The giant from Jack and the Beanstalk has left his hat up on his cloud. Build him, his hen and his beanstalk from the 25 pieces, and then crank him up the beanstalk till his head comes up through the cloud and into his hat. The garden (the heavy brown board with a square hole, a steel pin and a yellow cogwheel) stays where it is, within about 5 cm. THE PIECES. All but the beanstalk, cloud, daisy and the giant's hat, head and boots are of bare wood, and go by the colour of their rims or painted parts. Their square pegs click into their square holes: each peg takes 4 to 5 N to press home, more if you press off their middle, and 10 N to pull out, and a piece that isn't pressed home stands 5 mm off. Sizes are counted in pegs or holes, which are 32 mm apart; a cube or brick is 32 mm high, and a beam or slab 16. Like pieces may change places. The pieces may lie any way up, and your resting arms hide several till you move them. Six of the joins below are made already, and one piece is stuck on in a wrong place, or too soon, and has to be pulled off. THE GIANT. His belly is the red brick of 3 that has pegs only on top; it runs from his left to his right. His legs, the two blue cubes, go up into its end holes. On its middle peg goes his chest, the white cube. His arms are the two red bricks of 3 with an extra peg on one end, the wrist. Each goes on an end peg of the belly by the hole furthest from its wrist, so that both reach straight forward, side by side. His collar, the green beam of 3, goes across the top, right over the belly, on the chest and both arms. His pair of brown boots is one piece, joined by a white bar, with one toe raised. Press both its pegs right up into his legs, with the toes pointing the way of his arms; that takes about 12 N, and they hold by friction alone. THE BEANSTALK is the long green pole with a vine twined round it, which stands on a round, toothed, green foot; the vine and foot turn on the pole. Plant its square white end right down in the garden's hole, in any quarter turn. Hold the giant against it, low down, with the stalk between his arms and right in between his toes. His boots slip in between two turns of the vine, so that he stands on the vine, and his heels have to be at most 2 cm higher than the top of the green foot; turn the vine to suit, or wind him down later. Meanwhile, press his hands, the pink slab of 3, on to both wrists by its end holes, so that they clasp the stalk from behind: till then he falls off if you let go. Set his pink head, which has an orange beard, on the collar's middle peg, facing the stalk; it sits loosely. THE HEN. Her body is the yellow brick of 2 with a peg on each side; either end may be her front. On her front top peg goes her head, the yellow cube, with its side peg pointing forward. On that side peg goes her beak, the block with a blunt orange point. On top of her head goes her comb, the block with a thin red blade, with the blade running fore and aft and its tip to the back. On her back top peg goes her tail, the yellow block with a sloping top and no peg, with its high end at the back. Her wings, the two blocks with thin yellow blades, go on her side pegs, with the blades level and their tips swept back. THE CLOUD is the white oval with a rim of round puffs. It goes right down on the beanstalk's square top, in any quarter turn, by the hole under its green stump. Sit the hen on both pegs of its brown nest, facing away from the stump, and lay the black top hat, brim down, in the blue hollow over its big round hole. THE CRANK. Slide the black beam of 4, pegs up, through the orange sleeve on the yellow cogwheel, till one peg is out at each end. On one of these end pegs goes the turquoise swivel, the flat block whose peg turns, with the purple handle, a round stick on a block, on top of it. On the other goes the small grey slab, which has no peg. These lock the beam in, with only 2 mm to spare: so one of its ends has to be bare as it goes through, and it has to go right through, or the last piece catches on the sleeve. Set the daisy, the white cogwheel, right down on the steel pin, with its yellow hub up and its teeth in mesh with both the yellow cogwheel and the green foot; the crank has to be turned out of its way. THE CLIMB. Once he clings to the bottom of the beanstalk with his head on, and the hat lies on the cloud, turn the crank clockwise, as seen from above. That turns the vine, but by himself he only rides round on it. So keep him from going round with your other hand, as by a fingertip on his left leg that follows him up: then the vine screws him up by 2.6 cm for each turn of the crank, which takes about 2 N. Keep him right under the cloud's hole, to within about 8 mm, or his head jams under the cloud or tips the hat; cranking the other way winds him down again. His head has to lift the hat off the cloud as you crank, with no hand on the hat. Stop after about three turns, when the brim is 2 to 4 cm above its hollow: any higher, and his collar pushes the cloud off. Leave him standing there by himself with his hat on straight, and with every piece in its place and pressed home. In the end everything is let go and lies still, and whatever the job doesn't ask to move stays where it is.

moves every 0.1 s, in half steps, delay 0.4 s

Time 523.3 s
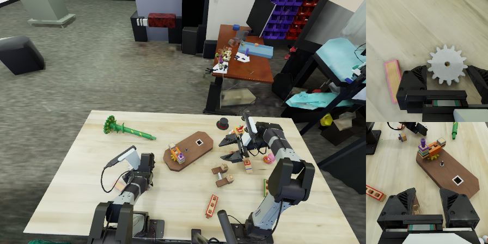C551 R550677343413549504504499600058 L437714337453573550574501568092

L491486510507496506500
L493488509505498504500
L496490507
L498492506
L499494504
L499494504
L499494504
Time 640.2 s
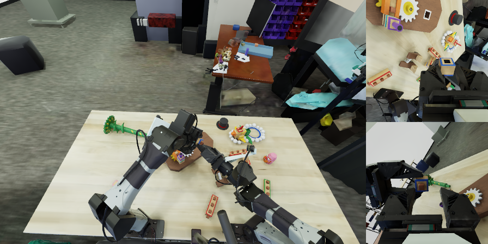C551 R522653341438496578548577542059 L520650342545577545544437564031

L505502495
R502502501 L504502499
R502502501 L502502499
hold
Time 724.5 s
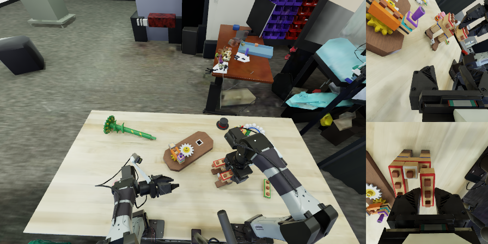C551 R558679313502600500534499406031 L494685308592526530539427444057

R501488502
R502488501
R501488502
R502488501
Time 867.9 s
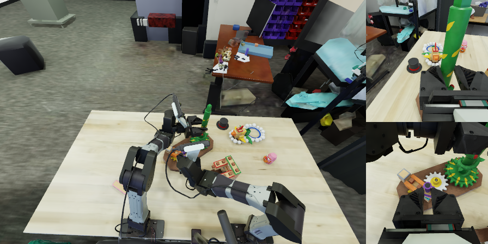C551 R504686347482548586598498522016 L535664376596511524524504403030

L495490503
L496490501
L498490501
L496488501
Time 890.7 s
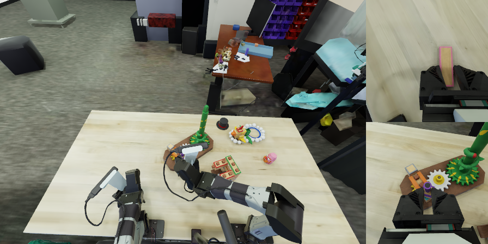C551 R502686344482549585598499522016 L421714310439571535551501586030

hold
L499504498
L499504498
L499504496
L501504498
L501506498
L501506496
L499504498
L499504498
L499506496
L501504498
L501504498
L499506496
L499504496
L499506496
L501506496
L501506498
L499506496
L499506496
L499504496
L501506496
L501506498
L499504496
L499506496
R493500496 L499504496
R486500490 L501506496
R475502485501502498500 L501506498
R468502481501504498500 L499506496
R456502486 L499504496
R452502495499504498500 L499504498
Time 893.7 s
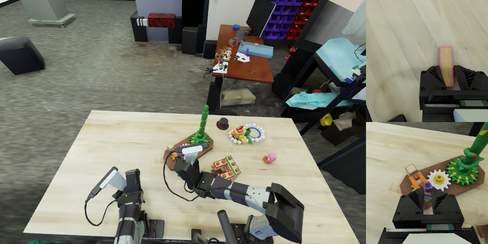C551 R502686344481549585598499522016 L421714310439571535551501586031

R459502507497504497500 L501506496
R466502511497506495500 L501506496
R468502516497504495500 L499506496
R467502522497504495500 L499506496
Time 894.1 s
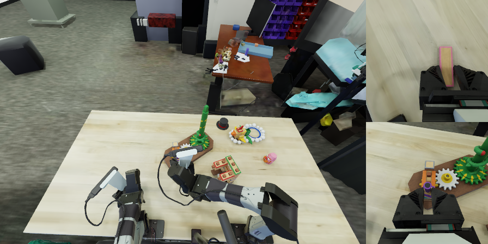C551 R494686341479548585597500524016 L421714310439571535551501586031

R470500527 L499506496
R472500534497502497500 L501506498
R477500539 L501506498
R480498540499498498500 L501506496
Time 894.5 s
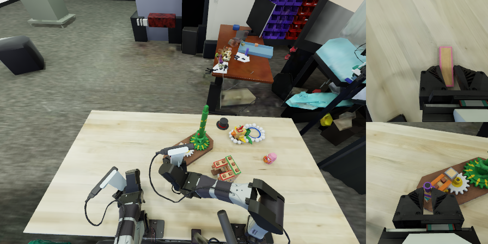C551 R486686343478548585597501524016 L421714310439571535551501586031

R486498527 L499504498
R494498523 L499504496
R498498522 L499506496
R499498527 L501506498
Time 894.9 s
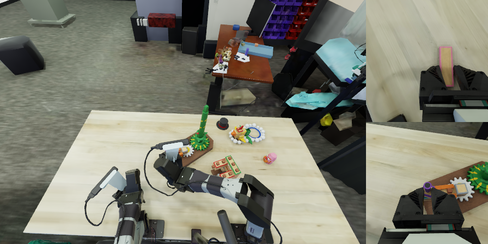C551 R482686349480548585597500522016 L421714310439571535551501586031

R497498524 L501504498
R497498520 L501504498
R500498516501502498500 L501504498
R501500517 L501506496
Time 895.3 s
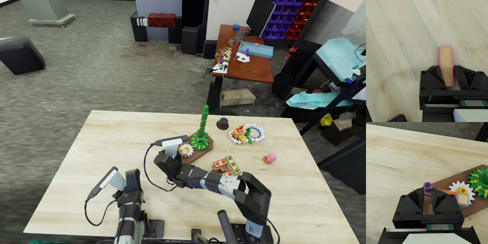C551 R482686353480548585597500523016 L421714310439571535551501586031

R503500519 L501506496
R503500518 L499506496
R502500515 L499506496
R501500511 L499506496
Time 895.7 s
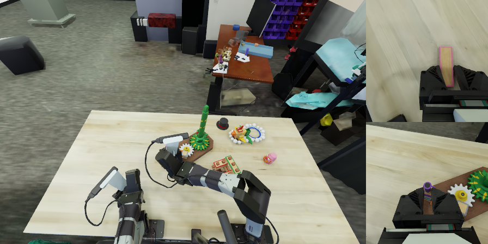C551 R482686355479549585597500523016 L421714310439571535551501586031

R500500508 L501506498
R500500506 L501506498
R500500506 L501506498
R498500506 L501506496
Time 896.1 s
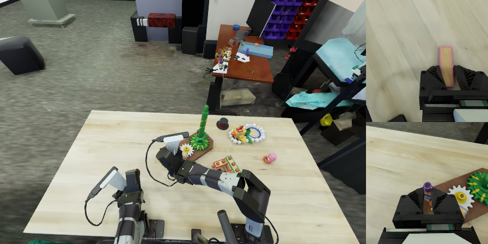C551 R483686357480548585597500523016 L421714310439571535551501586031

R499500504 L501506498
R499500504 L501506498
L501506496
L501506496
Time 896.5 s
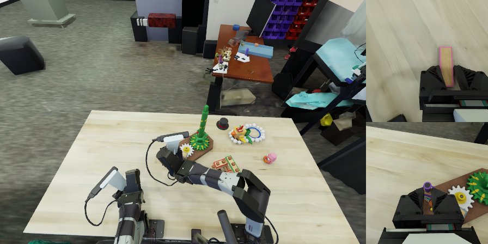C551 R483686357480548585597500523016 L421714310439571535551501586031

R499500504 L501506496
L501506496
L501506496
L501506496
L499506496
L501506496
L501506496
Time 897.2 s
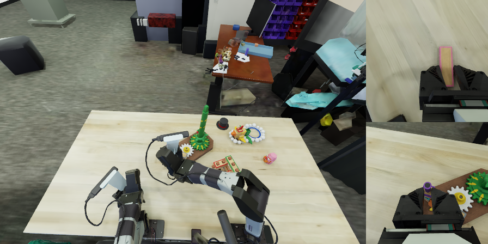C551 R483686358481548585597499522016 L421714310439570536551501586031

L501506496
L499506496
L499506496
L501506496
L501506496
L501506496
L501506496
L501506496
R498500499500500500514 L501506496
R500500500500500500514 L501506496
R504500499501502498524 L501506496
R512496501501504498516 L501506496
R521494498500506494509 L501506496
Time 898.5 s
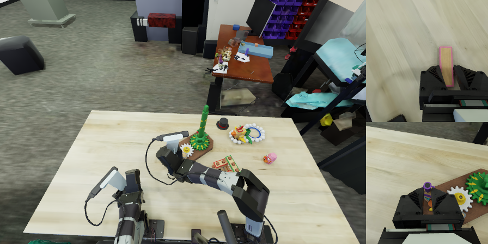C551 R483686358481549585597499523018 L421714310439570536551501586031

R529494494498508491500 L501504498
R527480478496504491500 L501504498
R526464468496502491500 L501504498
R531438463495496496500 L501504498
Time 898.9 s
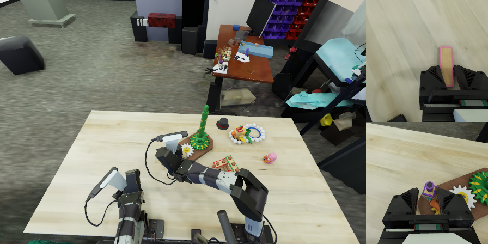C551 R482688357479550584597500524044 L421714310439570536551501586031

R534410460495490503500 L501504498
R573392475494492507500 L501504498
R610390491496494505500 L501504498
R649414500494498500507 L501504498
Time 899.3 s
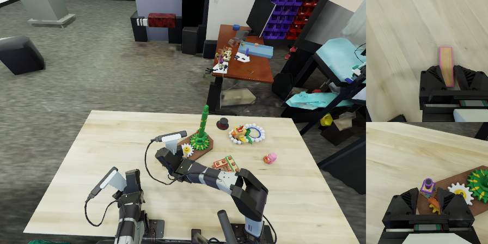C551 R483690355481554582597496525044 L421714310439570536551500586031

R671446496490498493507 L501504498
R669470475488496490506 L501504498
R661478458486492490500
R656482440490488493505
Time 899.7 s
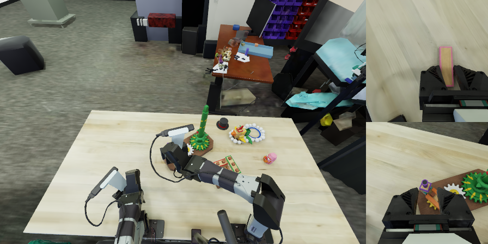C551 R490675353473555579595502531045 L421714310439570536551501586031

R652482431491488495500
R645492412492486498505
R634498400492484498500
R620514384494484498500
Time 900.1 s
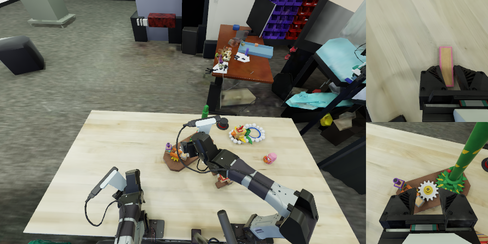C551 R515667354474558577595503530053 L421714310439570536551501586031

R608524373496482499500
R591540359498482499500
R578546356502482501500
R566554369507490498500
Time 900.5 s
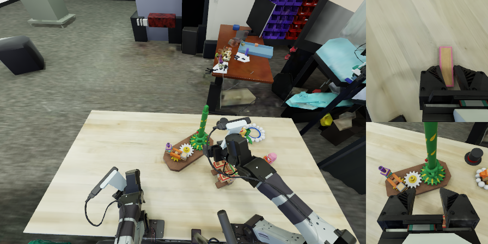C551 R539661345471558576594506532058 L421714310439570536551501586031

R561558384512498495500
R550556416511504491500
R543548443509508490500
R519542468500502492500
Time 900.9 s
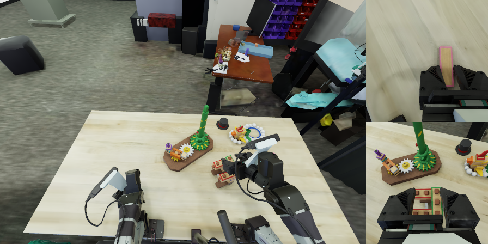C551 R557662327467554578593506535058 L421714310439570536551501586031

R504534478
R498526485
R497524487
R499524489
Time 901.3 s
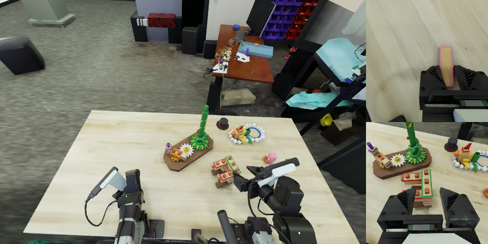C551 R567666316474546585595500530058 L421714310439570536551501586031

R499524489
R501524490
R503524490
R503524490
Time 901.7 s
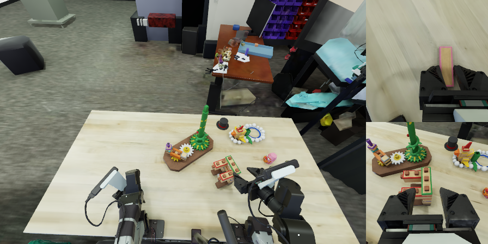C551 R567666315473547584595498531058 L421714310439570536551501586031

R501524490
R501524490
R501524490
R503524490
R503524490
R503524490
R501524490
R501524490
R503524490
R503524490
R503524490
R503524490
R503524490
R503520490
R505514491
R504514493
R501518498
R495522505498500499500
